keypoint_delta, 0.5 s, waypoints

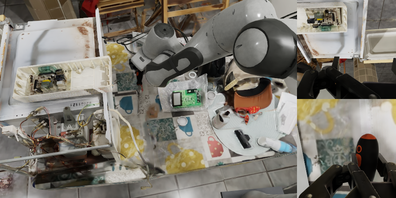R -8 845 577, -24 96 17, 97 23 4, 37. L -416 322 251, -3 87 49, -100 2 -9, 89. Camera 904, 4 89 45, 100 -4 0

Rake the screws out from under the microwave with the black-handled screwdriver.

R501502563561508532487491512
